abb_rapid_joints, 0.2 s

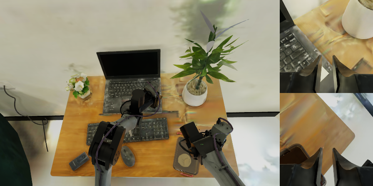R joints 25 75 55 -62 48 61, 239 -237 148, 40 -63 -66, -70 -68 23, 19. L joints -17 123 71 36 22 4, 530 3 88, 74 -62 -27, -63 -77 5, 20. Camera -1 -3 1019, 50 10 -86, 6 -99 -8
T_ROB_R: MoveAbsJ [24.9,74.5,55.2,-62.1,48.2,60.7], vmax, fine, tool0;
T_ROB_R: g_MoveTo 18.8;
T_ROB_L: MoveAbsJ [-17.2,123.3,70.5,36.0,21.9,3.5], vmax, fine, tool0;
T_ROB_L: g_MoveTo 20.5;

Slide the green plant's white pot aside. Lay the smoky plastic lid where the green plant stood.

T_ROB_R: MoveAbsJ [28.3,72.8,50.0,-60.2,55.7,67.8], vmax, fine, tool0;
T_ROB_R: g_MoveTo 17.2;
T_ROB_L: MoveAbsJ [-19.0,132.3,78.5,45.3,25.1,2.4], vmax, fine, tool0;
T_ROB_L: g_MoveTo 19.7;
